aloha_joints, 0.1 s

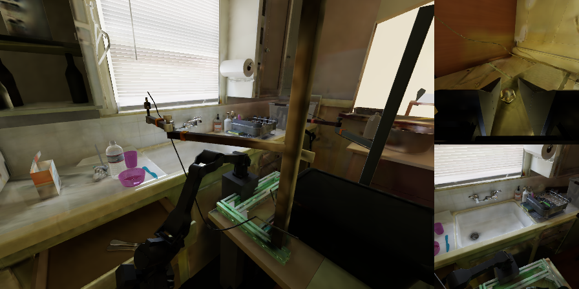R joints 105 160 105 2 23 -78, -91 591 33, 23 64 -73, 0 75 66, 30. Camera -508 616 643, 70 -62 -35, -66 -75 1
[1.838, 2.787, 1.830, 0.035, 0.397, -1.355, 0.35]

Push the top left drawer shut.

[1.831, 2.784, 1.823, 0.042, 0.395, -1.361, 0.18]
